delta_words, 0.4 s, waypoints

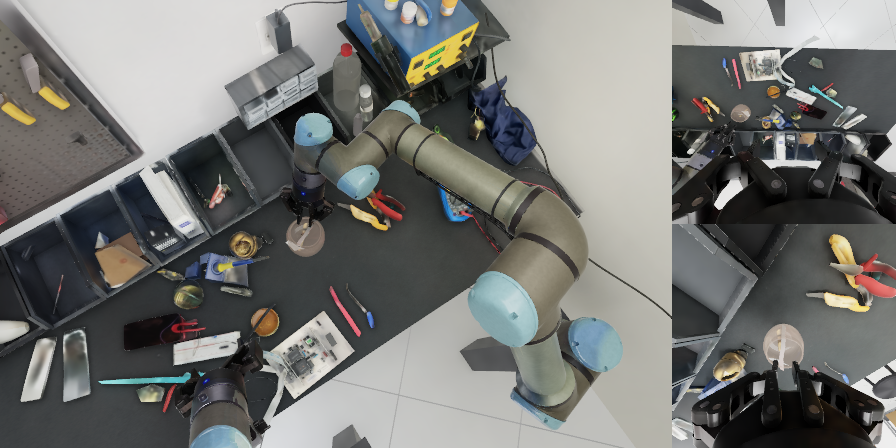R -78 1168 353, -10 94 -33, 95 -1 -31, 26. L -204 873 14, -24 87 42, -84 2 -54, 87. Camera 1305, 0 96 28, 100 0 0

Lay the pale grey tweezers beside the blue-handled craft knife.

R left 13 down 80 near 27 cw 3 tipleft 1 close 1
